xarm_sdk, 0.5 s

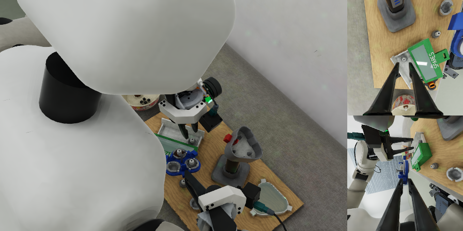R 183 -12 114, 22 94 -25, -13 -23 -97, 7. L 275 94 56, 1 -25 -97, -100 -4 0, 18. Camera -46 -261 819, 34 44 -83, 79 -61 0
right.set_servo_cartesian([183.2, -11.8, 113.7, -104.7, 4.0, -14.1])
right.set_gripper_position(137)
left.set_servo_cartesian([274.7, 93.9, 56.0, -179.8, -14.7, -87.7])
left.set_gripper_position(330)

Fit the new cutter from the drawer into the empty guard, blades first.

right.set_servo_cartesian([183.1, -11.9, 113.5, -104.6, 4.0, -14.1])
right.set_gripper_position(0)
left.set_servo_cartesian([275.1, 91.4, 49.9, -179.8, -14.8, -87.9])
left.set_gripper_position(316)
